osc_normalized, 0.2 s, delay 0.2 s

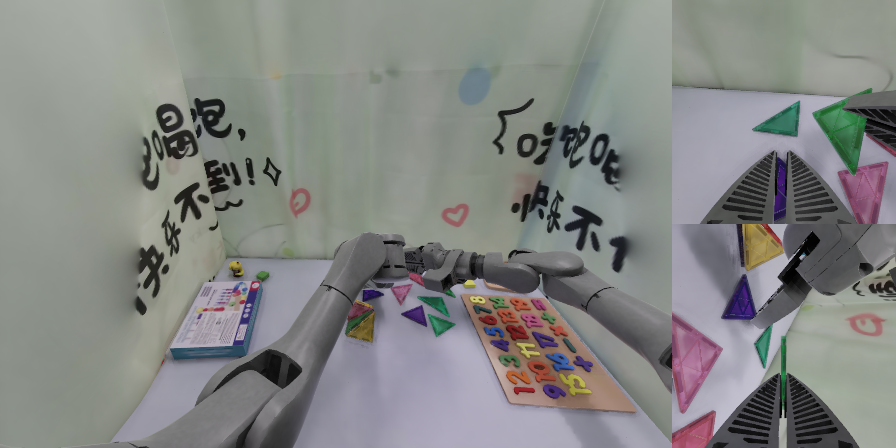R 546 -144 81, 62 69 -37, 17 35 92, 5. L 506 -65 20, 64 2 -77, 3 -100 0, 12. Base. Camera -120 24 584, 87 0 -50, 0 -100 0

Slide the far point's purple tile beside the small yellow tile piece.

[0.000, 0.000, 0.000, 0.000, 0.000, 0.000, 1.00, -0.027, -0.025, 0.001, -0.012, 0.003, -0.003, 0.78, 0.000, 0.000, 0.000]
